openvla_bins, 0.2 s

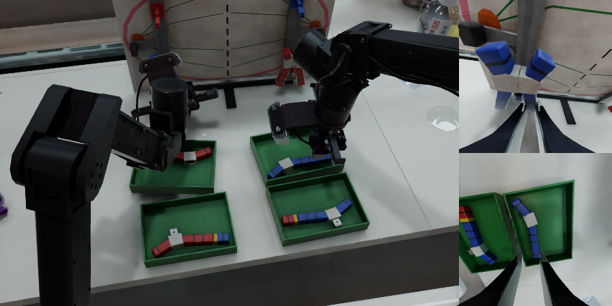R 159 -10 823, -11 58 81, -8 -82 57, 27. L -108 -136 917, -3 -57 82, 97 -21 -11, 16. Camera 715, 0 -61 -79

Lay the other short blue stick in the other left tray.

113 122 116 134 85 184 82 132 148 113 124 131 135 0
